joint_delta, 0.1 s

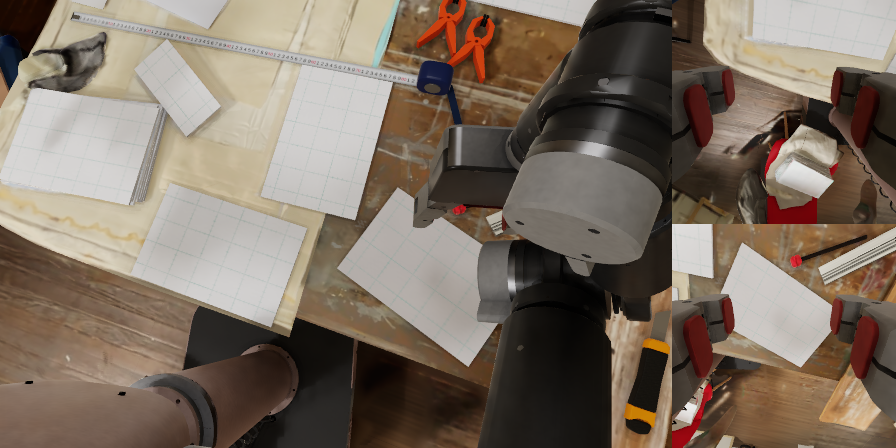R joints -34 73 -115 116 71 -147 -111, 342 -415 201, 1 2 -100, -2 -100 -2, 106. L joints -149 -73 115 -115 -73 147 -71, 342 421 214, 1 -1 -100, -1 -100 1, 106. Camera 190 -303 823, 20 11 -97, 9 -99 -9

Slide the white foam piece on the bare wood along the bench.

R493495508500496507496500 L506494495496499493494500
